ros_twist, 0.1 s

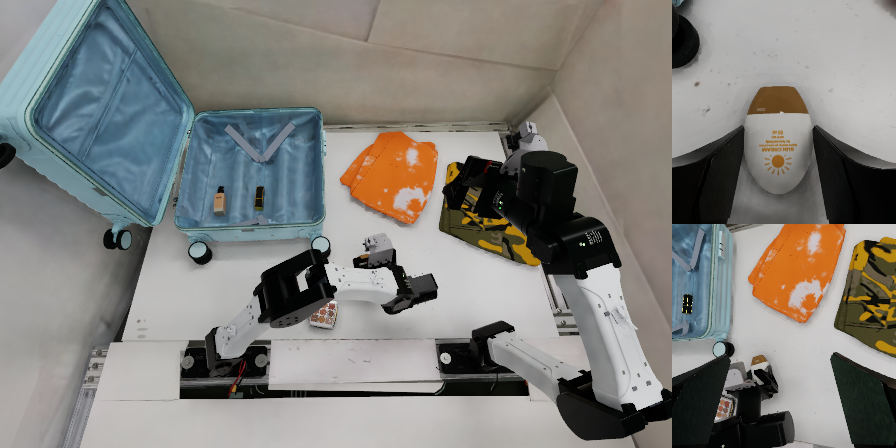R 254 -229 349, 86 19 -46, 5 -95 -30, 95. L 234 -50 27, 84 24 -49, 26 -97 -3, 60. Camera -169 32 941, 51 0 -86, -1 -100 -1

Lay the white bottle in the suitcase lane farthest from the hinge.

right_twist: {linear: {x: 0.000, y: 0.000, z: 0.000}, angular: {x: 0.00, y: 0.00, z: 0.00}}
right_gripper: {position: 0.095}
left_twist: {linear: {x: 0.005, y: 0.003, z: 0.002}, angular: {x: 0.00, y: 0.00, z: 0.00}}
left_gripper: {position: 0.046}
